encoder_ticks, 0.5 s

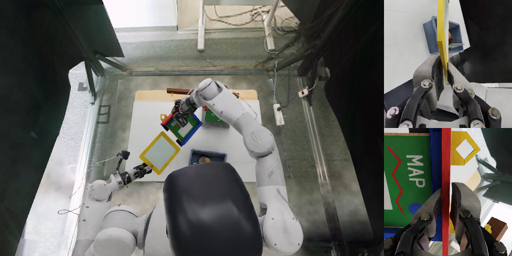R joints 0 -90 -23 -37 -88 -43 -46, 538 113 239, -4 70 -72, 53 62 57, 9. L joints 134 -58 -108 -118 -6 -26 -53, 274 224 187, 50 -81 -31, -27 -49 83, 3. Camera 29 17 1239, 39 1 -92, 0 -100 -1
2047,1023,1786,1622,1044,1554,1529,9,3576,1393,818,706,1979,1749,1445,3

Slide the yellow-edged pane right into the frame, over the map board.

2047,1023,1786,1622,1044,1554,1529,0,3564,1404,808,700,1973,1749,1437,0
